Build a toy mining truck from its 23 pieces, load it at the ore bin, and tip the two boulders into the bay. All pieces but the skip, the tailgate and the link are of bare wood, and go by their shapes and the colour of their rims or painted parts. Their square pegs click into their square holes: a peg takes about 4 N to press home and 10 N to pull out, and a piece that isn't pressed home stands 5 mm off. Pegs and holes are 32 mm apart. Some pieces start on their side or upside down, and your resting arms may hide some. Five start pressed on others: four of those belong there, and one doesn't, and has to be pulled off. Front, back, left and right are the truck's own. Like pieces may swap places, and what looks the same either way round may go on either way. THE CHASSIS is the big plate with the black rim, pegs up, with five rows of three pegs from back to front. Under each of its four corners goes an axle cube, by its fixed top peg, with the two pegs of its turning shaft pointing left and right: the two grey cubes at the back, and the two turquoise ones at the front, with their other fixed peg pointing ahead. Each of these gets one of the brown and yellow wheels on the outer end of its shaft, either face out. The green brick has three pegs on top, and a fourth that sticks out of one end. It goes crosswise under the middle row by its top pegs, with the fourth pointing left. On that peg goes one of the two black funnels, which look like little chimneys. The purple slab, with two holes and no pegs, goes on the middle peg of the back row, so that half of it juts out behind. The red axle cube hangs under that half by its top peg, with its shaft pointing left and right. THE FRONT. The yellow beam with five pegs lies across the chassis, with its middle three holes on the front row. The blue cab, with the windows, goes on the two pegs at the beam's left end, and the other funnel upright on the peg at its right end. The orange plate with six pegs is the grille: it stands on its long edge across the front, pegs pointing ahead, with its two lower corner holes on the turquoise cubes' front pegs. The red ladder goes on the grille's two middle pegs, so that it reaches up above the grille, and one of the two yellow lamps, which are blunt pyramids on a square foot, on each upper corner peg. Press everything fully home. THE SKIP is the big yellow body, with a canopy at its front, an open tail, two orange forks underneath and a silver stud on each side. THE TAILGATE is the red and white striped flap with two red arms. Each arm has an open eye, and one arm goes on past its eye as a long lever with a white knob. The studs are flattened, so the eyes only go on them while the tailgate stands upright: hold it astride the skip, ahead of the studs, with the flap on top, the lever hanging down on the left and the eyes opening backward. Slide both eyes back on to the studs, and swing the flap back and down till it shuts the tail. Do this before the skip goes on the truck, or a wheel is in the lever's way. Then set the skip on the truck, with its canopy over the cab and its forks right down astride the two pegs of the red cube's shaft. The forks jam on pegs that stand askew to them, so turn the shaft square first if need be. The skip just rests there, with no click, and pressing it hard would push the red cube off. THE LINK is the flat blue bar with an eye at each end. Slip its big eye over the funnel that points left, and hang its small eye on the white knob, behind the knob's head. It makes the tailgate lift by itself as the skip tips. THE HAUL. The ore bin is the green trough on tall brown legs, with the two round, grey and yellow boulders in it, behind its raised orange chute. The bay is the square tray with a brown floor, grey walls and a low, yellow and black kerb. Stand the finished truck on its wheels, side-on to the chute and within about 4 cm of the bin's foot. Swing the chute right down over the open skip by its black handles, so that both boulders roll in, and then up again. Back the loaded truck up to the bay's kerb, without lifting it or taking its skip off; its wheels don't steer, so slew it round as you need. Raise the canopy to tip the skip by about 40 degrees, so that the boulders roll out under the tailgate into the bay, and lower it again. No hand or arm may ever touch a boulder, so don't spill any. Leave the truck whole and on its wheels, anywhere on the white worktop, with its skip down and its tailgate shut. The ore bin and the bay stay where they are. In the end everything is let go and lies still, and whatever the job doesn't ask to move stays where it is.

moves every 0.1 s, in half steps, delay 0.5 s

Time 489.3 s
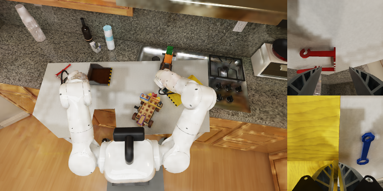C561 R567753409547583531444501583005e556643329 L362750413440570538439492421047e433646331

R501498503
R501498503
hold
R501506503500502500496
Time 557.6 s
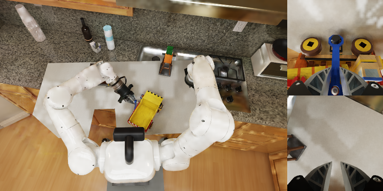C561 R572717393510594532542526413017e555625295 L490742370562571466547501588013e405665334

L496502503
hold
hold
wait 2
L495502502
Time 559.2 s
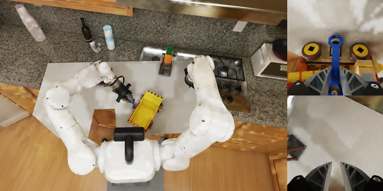C561 R572717393510594532542526413017e555625295 L487743372562572468545501589013e404665333

L519494489
L515496492
L514498494
L514498494
L514498494
L512498493
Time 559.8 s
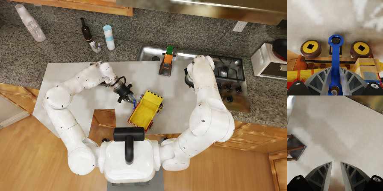C561 R572717393510594532542526413017e555625295 L489743371561572468545501589013e404664333

L513498491
L516498490
L516498490
L509498495
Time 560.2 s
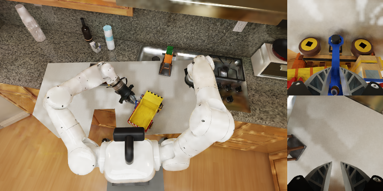C561 R572717393510594532542526413017e555625295 L491743370561572468545501589013e405664333

L505498498
hold
hold
hold
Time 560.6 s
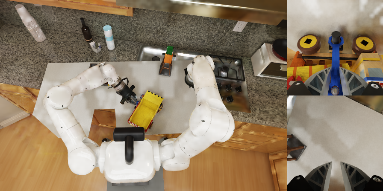C561 R572717393510594532542526413017e555625295 L493743368561572468545501589013e405663333

hold
hold
hold
hold
L500502500
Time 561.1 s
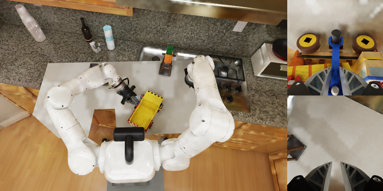C561 R572717393510594532542526413017e555625295 L494743368561572468546501589013e406663333

L500502500500500500514
L500500500500500500514
L498500499500500500511
hold
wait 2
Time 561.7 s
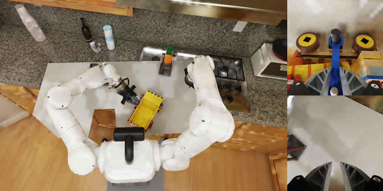C561 R572717393510594532542526413017e555625295 L494743368562572468545501589014e406663333

hold
L492492503
L485484508
L465458521
L448436532
L465454530
L490482515
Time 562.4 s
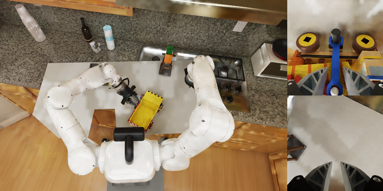C561 R572717393510594532542526413017e555625295 L494742368561572467546501589025e406663333

L500498500
hold
R514502476499502502533 L505488518505498498500
R529504450500506504533 L511474537513494495500
